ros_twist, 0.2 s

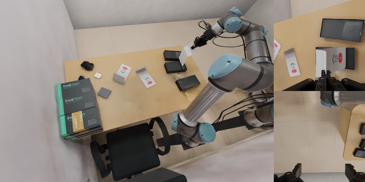R 262 -358 578, 49 0 -87, 0 100 0, 88. L 610 134 270, 2 42 -91, -4 -91 -42, 3. Camera 30 834 949, 39 -22 -89, -25 -96 12

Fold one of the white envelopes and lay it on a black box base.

right_twist: {linear: {x: 0.000, y: 0.000, z: 0.000}, angular: {x: 0.00, y: 0.00, z: 0.00}}
right_gripper: {position: 0.088}
left_twist: {linear: {x: -0.004, y: -0.049, z: -0.033}, angular: {x: 0.00, y: 0.00, z: 0.00}}
left_gripper: {position: 0.000}
